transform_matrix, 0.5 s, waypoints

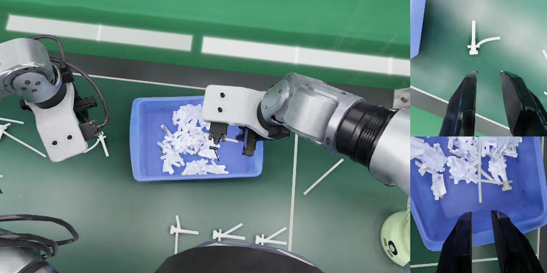R 285 7 83, 0 31 -95, 100 -3 -1, 16. L 257 266 76, -12 -6 -99, -50 87 1, 21. Camera 115 38 686, 24 4 -97, 16 -99 0
right matrix: 0.035 0.999 -0.001 0.285 0.951 -0.033 0.309 0.007 0.308 -0.011 -0.951 0.083; gripper: 0.016
left matrix: -0.860 -0.496 -0.122 0.257 -0.492 0.869 -0.063 0.266 0.137 0.006 -0.991 0.076; gripper: 0.021

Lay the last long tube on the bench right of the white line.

right matrix: 0.036 0.999 0.000 0.286 0.951 -0.034 0.308 0.007 0.308 -0.011 -0.951 0.083
left matrix: -0.858 -0.498 -0.125 0.257 -0.493 0.867 -0.072 0.267 0.144 -0.001 -0.990 0.078; gripper: 0.022
